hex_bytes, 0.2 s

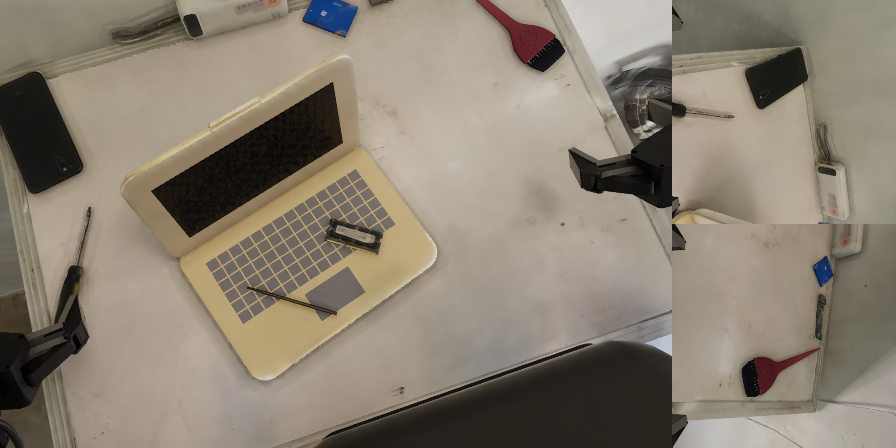R 306 646 293, -42 61 67, 85 1 53, 107. L -324 636 99, -1 58 82, 100 -2 2, 107. Camera 756, 0 96 27, 100 0 0

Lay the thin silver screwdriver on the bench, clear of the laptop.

7FF7B68128267FC7E01407F28327FA7B87E184B1F6
